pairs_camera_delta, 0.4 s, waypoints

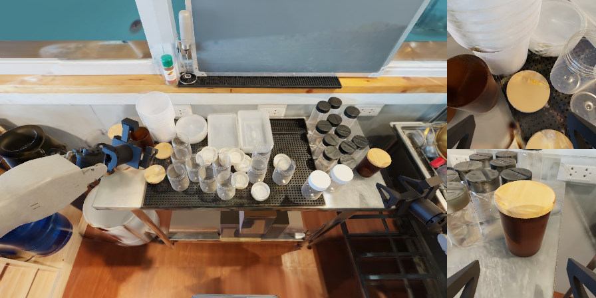R 542 110 715, -27 -57 77, 96 -24 15, 82. L -264 -4 739, 31 -19 93, 91 33 -23, 86. Base. Head 0 55. Camera 721, 0 -57 -82

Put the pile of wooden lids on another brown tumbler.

R: position x=+0 y=+0 z=+0 rotation rx=-0.1 ry=+0.0 rz=+0.1 grip=+2 | L: position x=+11 y=+6 z=+10 rotation rx=+1.5 ry=-1.7 rz=-2.5 grip=+1 | base forward=+0 left=+0 turn_left=+0.0
